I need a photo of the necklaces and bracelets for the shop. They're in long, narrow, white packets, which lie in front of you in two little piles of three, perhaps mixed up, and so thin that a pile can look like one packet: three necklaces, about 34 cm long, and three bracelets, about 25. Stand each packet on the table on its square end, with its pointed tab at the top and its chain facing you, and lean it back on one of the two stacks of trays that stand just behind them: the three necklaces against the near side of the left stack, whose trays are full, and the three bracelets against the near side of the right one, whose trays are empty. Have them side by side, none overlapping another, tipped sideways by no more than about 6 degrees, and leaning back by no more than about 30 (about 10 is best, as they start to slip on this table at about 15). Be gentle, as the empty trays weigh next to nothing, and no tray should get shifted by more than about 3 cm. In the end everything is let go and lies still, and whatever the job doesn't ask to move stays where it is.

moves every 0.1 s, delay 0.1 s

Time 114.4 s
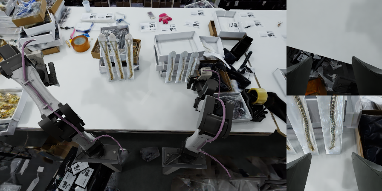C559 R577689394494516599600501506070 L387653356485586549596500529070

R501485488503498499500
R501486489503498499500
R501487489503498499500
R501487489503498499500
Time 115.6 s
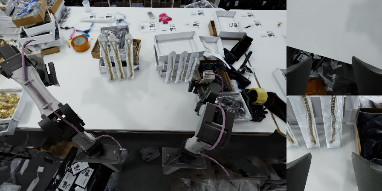C559 R577687388493515599600501507070 L387653356485586549596500529070

R500493499
R500497500
R500499500
hold
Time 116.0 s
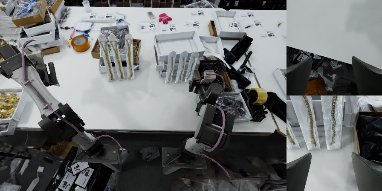C559 R577685387492513599600500508070 L387653356485586549596500529070

hold
hold
hold
hold
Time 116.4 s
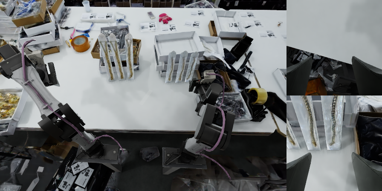C559 R577685387492513599600500508070 L387653356485586549596500529070

hold
hold
hold
hold
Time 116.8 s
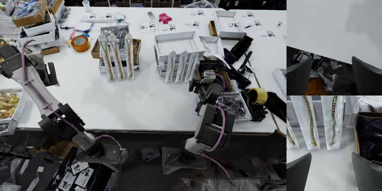C559 R577685387492513599600500508070 L387653356485586549596500529070

hold
hold
hold
hold
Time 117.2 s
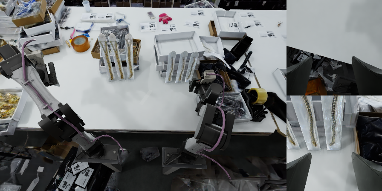C559 R577685387492513599600500508070 L387653356485586549596500529070

done
